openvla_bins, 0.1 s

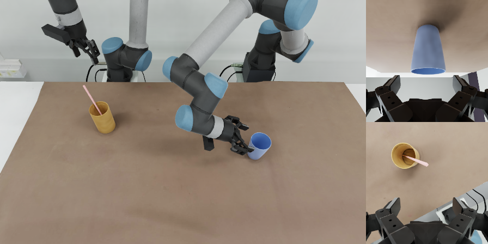R -361 -237 877, 0 59 81, -86 -41 30, 85. L 244 61 866, 84 27 47, -7 -81 58, 85. Camera 870, 1 -58 -81

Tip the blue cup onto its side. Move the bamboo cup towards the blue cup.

133 141 130 128 115 110 255 128 128 128 128 128 128 255
